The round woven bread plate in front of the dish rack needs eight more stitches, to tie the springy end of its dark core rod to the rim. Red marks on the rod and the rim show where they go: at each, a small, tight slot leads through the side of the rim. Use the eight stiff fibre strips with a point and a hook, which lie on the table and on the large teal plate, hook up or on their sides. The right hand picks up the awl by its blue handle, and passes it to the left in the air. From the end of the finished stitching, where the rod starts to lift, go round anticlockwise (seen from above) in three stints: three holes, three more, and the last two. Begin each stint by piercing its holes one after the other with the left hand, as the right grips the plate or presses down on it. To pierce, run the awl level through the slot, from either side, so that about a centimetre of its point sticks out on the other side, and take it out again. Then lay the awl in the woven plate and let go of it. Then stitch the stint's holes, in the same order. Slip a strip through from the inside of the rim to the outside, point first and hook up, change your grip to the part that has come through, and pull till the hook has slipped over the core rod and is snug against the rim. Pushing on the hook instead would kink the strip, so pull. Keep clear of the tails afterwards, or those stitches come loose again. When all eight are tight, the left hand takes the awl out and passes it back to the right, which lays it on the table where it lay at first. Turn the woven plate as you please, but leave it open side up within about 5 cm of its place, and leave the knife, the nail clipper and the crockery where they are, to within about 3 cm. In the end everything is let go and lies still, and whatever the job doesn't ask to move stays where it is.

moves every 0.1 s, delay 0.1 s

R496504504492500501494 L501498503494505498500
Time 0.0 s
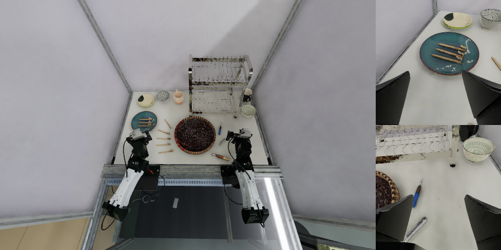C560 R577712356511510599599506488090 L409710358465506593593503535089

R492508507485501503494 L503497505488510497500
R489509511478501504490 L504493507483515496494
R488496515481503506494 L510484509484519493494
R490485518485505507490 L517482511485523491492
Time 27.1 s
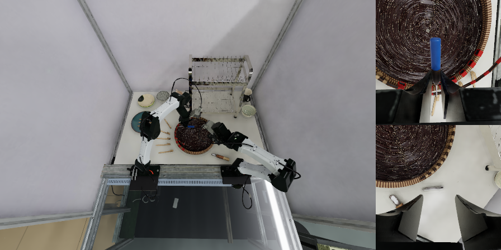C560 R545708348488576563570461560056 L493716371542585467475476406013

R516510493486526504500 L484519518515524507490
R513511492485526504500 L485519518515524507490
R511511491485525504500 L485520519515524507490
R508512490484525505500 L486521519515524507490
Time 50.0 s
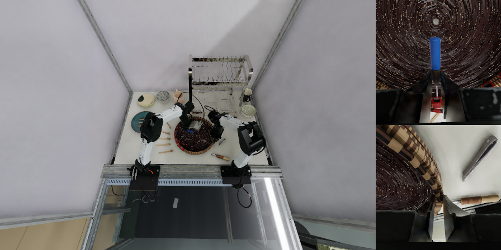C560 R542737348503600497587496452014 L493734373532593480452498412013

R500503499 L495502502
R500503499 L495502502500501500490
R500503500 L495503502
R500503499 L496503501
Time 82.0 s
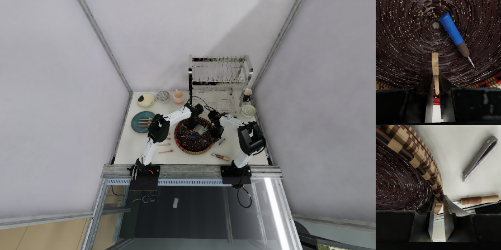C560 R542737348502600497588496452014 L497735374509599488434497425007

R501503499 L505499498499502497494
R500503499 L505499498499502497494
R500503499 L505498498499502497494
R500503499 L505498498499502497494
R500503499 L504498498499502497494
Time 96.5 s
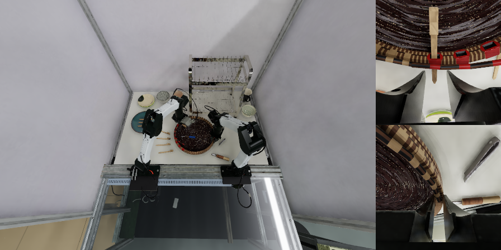C560 R541737348501600498588498452014 L475735394506600493434498425030

R502503498 L500499499500500500477
R502503497 L499499500500500500494
R502503498 L500499499500500500494
R502503498 L500499499500500500494
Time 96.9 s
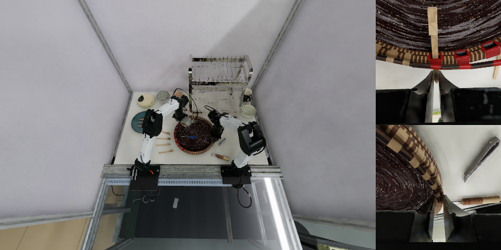C560 R541737348501600498588498452014 L475735394506600493434499425007

R503503498 L498499501498501499494
R503502498 L496499504497501497494
R503503498 L494500506495501495494
R502502498 L491500508494500493494
R502503498 L488500511493500492494
R502502498 L487501511493500492494
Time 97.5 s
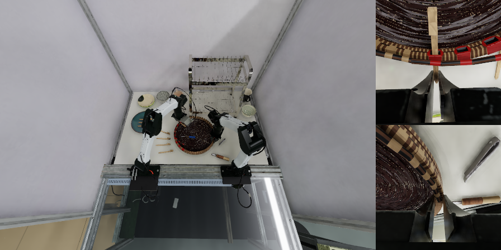C560 R541737348501600498588498452014 L474735396509599490433499426007

R502502498 L489502510493501493494
R502503498 L489502510493501493494
R503503498 L489503509494501494494
R503503498 L489503509495501494494
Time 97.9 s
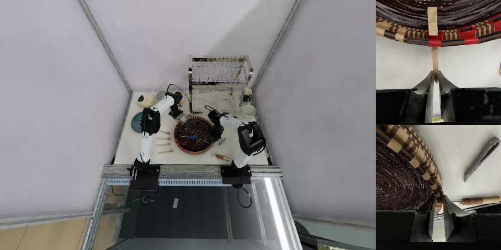C560 R541737348501600498588498452014 L469735401515598485434499425007

R503503498 L492502507496501495494
R502503497 L494502506496501496494
R502502497 L496502505497501497494
R502503498 L493501506498501498494
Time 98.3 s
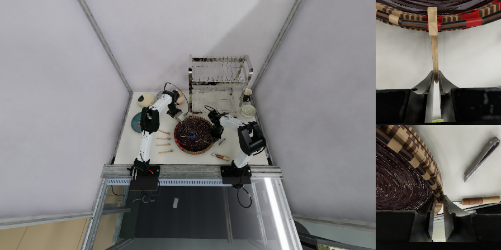C560 R541737348501600498588498452014 L467736403517597483433499426007

R503503498 L492501507
R503502498 L490501508
R503502498 L488500510
R502503497 L485500512
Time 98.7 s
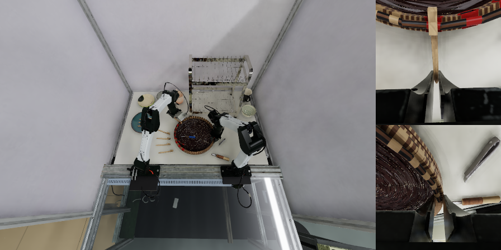C560 R541737348501600498588498452014 L467736403518597481432499427007

R502503498 L485500512
R502503498 L487499510
R503503498 L490499508
R503502498 L489499508
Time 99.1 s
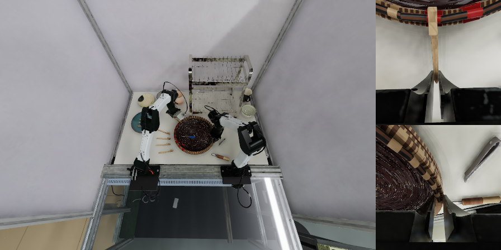C560 R541737349501600498588498452014 L466736404519596480432499427007

R503502497 L489499508
R503503497 L489499508
R503503497 L489499508
R503503497 L490499507
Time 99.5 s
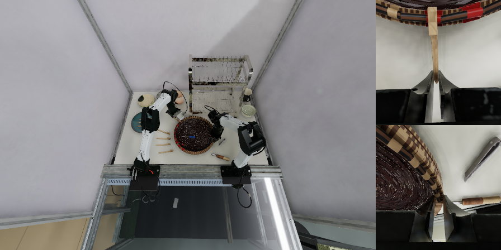C560 R541737349501600498588498452014 L466736404520596479432498427007

R503502497 L491499506
R504502496498501497490 L492500506
R505502495498501497490 L493501505502499502494
R506502495498501497490 L494501505502499502494
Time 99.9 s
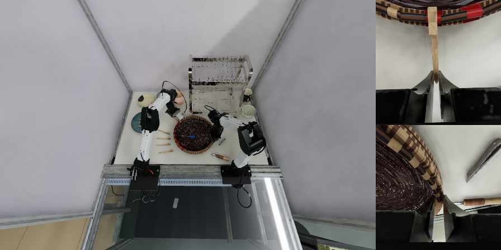C560 R540737349500600499588500452014 L465736404521596479432499426007

R506502495498501497490 L494501505502499502494
R506502495498501497490 L495501504502499502514
R505502495498501497490 L496501503502499502508
R505502495498501497490 L497501503502499502520
R505502494498501497490 L507500498501500500511
R505502494498501497490 L517490493500502499509
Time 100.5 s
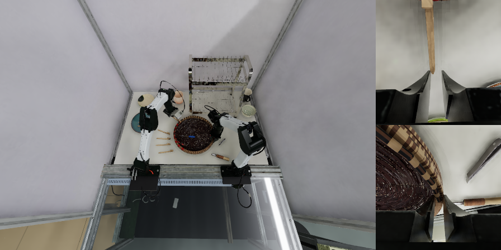C560 R540737349500600499588500452014 L459736407517597483435498424027

R505502495498501497490 L519481492499502498500
R505502495498501497490 L518473488
R505502495498501497490 L516471481497500498500
R505502495498501497490 L510484462494497498500
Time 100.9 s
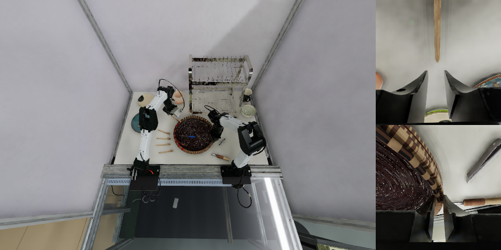C560 R540737349500600499588500452014 L459731409518597486435501424027

R505502495498501497490 L505488450495493498500
R505502495498501497490 L503488443497490497500
R505502494498501497490 L506485449502489495500
R505502494498501497490 L508488457505488494500
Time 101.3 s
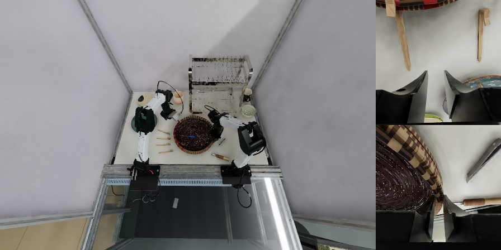C560 R540737349500600499588500452014 L454729394516597480441493419027

R505502495498501497490 L509495459503488494500
R506502495498501497490 L513498468502491494500
R506502495498501497490 L514499473502492494505
R505502495498501497490 L515499474501493493505
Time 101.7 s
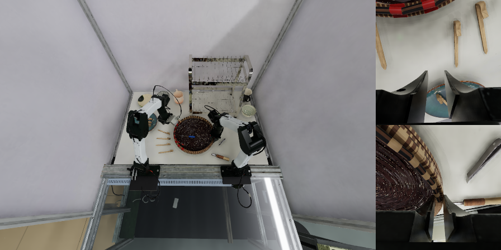C560 R540737349500600499588500452014 L450729385518597485450496414028

R505502494498501497490 L514499472500494494500
R505502494498501497490 L515497473500495493500
R505502494498501497490 L516497477500496493500
R505502494498501497490 L516498477500497493500
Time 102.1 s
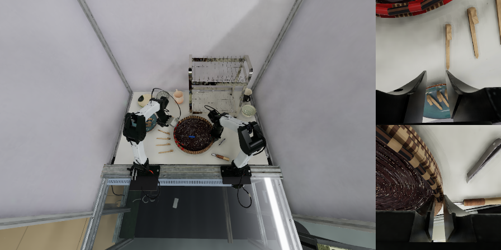C560 R540737349500600499588500452014 L448729380518597487455497411032

R505502495498501497490 L516499479499498493500
R506502495498501497490 L516499479499498493500
R505502495498501497490 L517499479499498493500
R505502495498501497490 L516499479499498493500
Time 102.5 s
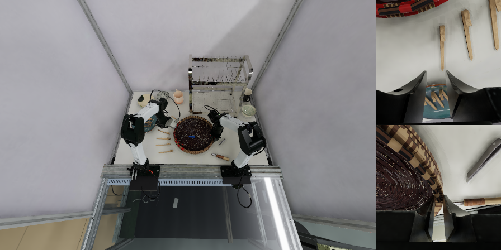C560 R540737349500600499588500452014 L447729378519597488458497409032

R505502494498501497490 L517498481499499493500
R505502495498501497490 L518498485499500493500
R505502494498501497490 L518499487498500493500
R505502494498501497490 L518500486498500494500
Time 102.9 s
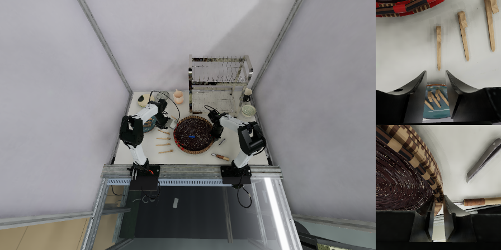C560 R540737349500600499588500452014 L447728376519598489459498409032

R505502494498501497490 L518500486498500494500
R505502495498501497490 L518500486498501494500
R506502495498501497490 L516499488498501494500
R506502495498501497490 L513498492499501495500
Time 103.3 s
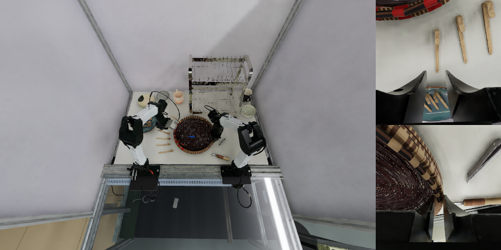C560 R540737349500600499588500452014 L449729374522597488460498408032

R505502495498501497490 L509499496499501497500
R505502494498501497490 L503500498
R505502494498501497490
R505502495498501497490
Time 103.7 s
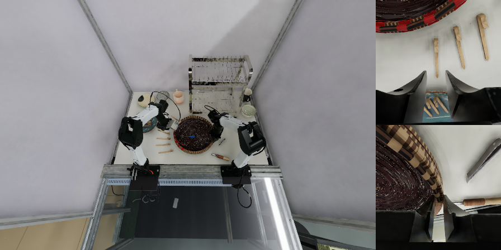C560 R540737349500600499588500452014 L451728373525596487460499409032

R505503494498501497490
R505502495498501497490
R505503494498501497490
R505502495498501497490
R505502495498501497490
R506502495498501497490
R505502495498501497490
R505503494498501497490
R505503494498501497490
R505502495498501497490
R505502495498501497490
R505502495498501497490 L499512500
R505503494498501497490 L499522500
R505502495498501497490 L499522500
R505502495498501497490 L500525502
R506502495498501497490 L501524506
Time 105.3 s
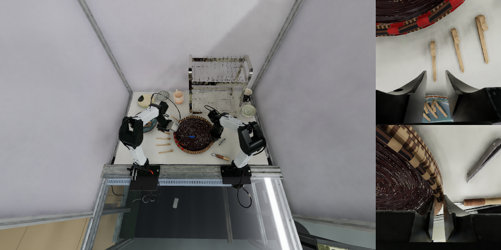C560 R540737349500600499588500452014 L451732372525596486460497409032

R505503495498501497490 L501520505
R505502495498501497490 L501520505
R505503494498501497490 L500518504
R505502495498501497490 L500515504
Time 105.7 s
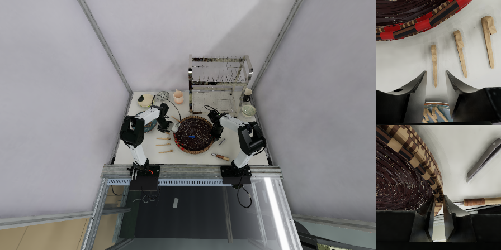C560 R540737349500600499588500452014 L451736372525596486460498409032

R505502494498501497490 L500516503
R505502495498501497490 L500515503
R505502495498501497490 L500515502
R506503495498501497490 L499515502
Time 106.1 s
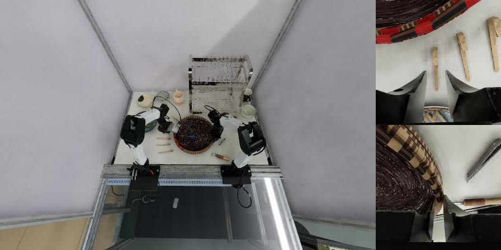C560 R540737349500600499588500452014 L451739372525596487460498409032

R505503494498501497490 L499515502
R505502494498501497490 L500515502
R505502494498501497490 L500513501
R506502495498501497490 L499510502
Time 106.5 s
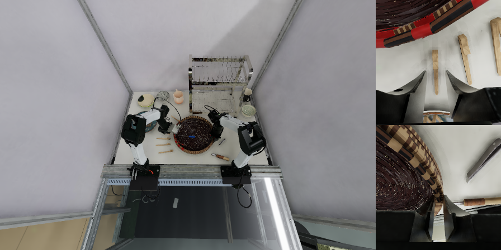C560 R540737349500600499588500452014 L451742372525596487460498409032

R505502495498501497490 L499508502
R505503494498501497490 L499507501
R505503494498501497490 L499507501
R505503495498501497490 L499507500
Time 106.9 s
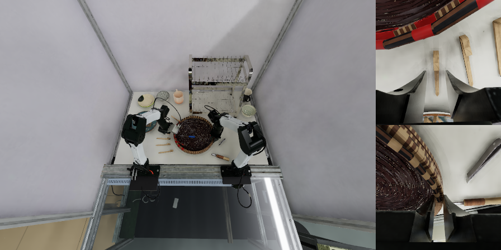C560 R540737349500600499588500452014 L451742373525596487460499409032

R506502495498501497490 L499506500
R505503495498501497490 L499504500
R505502494498501497490 L499502501
R505502494498501497490 L499502501
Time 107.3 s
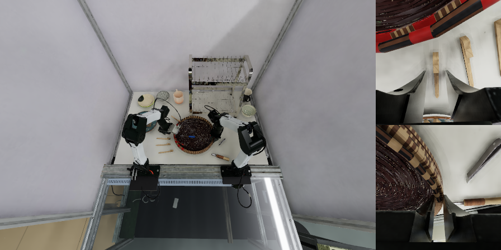C560 R540737349500600499588500452014 L451743373525596487459498409032

R505503494498501497490 L500502501501500500489
R506503495498501497490 L500501501501500500489
R505503494498501497490 L499501500500500500471
R506502495498501497490 L498501497499500501478
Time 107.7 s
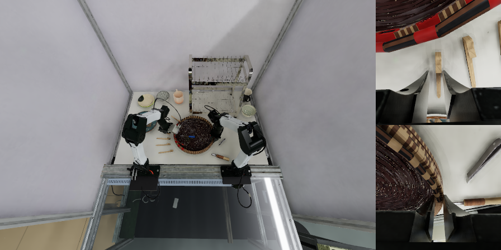C560 R540737349500600499588500452014 L451743373526596488459499409014

R505502494498501497490 L499501498499500501487
R505502495498501497490 L500501498499500501494
R505503494498501497490 L499501499500500501494
R505503495498501497490 L499501499500500501494
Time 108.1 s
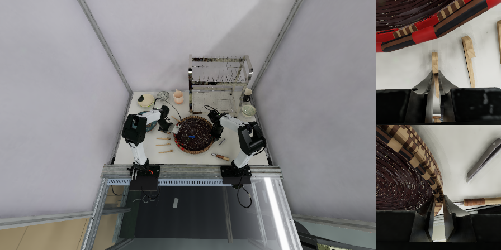C560 R540737349500600499588500452014 L451743373525596488459499409007

R505503494498501497490 L500498498
R505503495498501497490 L502495497
R505502495498501497490 L502487497
R506503495498501497490 L502479497
R505503495498501497490 L502468497
R505503494498501497490 L502458498
